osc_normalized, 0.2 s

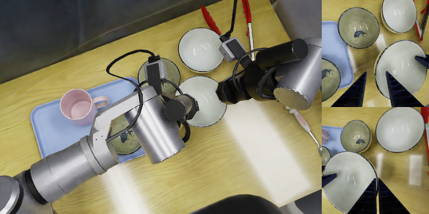R 367 -242 127, 36 32 -87, 20 -94 -26, 6. L 364 -126 135, 28 -31 -91, -20 -94 26, 41. Camera 167 -5 1014, 23 -10 -97, -38 -93 0

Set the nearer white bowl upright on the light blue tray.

[0.000, 0.000, 0.000, 0.000, 0.000, 0.000, 1.00, 0.007, -0.009, -0.033, 0.000, 0.000, 0.000, 0.20]
